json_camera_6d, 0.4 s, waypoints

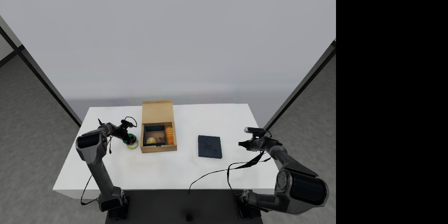R 458 194 858, 10 26 96, -98 -11 14, 7. L -267 173 1022, 26 36 90, -78 -46 42, 83. Camera 966, -3 -64 -76
{"right": {"position": [0.458, 0.194, 0.858], "rotation": [-0.143, 0.960, -0.240, -0.984, -0.113, 0.136], "gripper": 0.007}, "left": {"position": [-0.267, 0.173, 1.022], "rotation": [-0.563, 0.811, -0.159, -0.783, -0.462, 0.416], "gripper": 0.083}}

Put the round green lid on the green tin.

{"right": {"position": [0.457, 0.195, 0.859], "rotation": [-0.146, 0.959, -0.244, -0.984, -0.115, 0.137], "gripper": 0.007}, "left": {"position": [-0.255, 0.172, 1.013], "rotation": [-0.592, 0.797, -0.121, -0.753, -0.493, 0.436], "gripper": 0.079}}
